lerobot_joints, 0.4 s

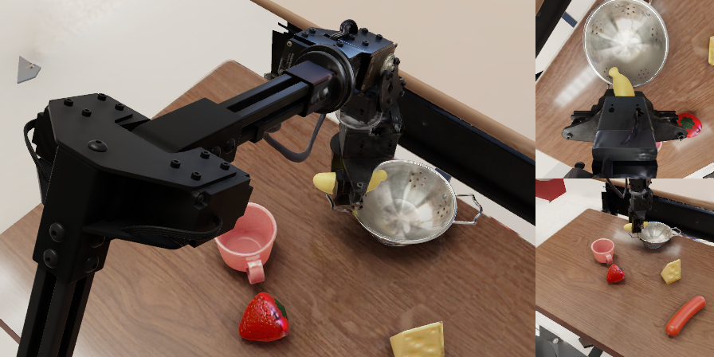R joints 4 35 -9 1 66 52, 404 30 65, -2 1 -100, -75 -67 0, 22. Camera 27 -180 619, 48 39 -79, 63 -78 0
{"j1.pos": 3.6, "j2.pos": 34.8, "j3.pos": -9.1, "j4.pos": 1.1, "j5.pos": 66.3, "j6.pos": 51.8, "grip.pos": 40}

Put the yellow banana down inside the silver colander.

{"j1.pos": 0.3, "j2.pos": 39.1, "j3.pos": -18.1, "j4.pos": 0.3, "j5.pos": 71.2, "j6.pos": 48.8, "grip.pos": 27}
